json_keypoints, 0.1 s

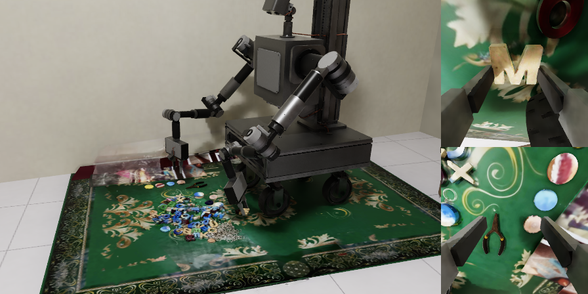R 460 -283 113, 0 0 -100, 35 -94 0, 54. L 248 139 47, -32 13 -94, -64 -76 11, 42. Camera 904 1614 945, -32 -88 -34, -94 34 0
{"right": {"points": [459.4, -282.5, 233.0, 447.0, -247.8, 112.9, 472.7, -317.7, 113.1]}, "left": {"points": [286.6, 123.0, 160.1, 228.6, 115.6, 50.8, 268.1, 162.9, 44.2]}}

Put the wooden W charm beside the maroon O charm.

{"right": {"points": [456.1, -283.8, 230.4, 444.7, -249.6, 110.2, 469.7, -319.0, 110.7]}, "left": {"points": [286.4, 125.7, 141.3, 228.8, 118.3, 32.3, 263.3, 164.9, 26.5]}}
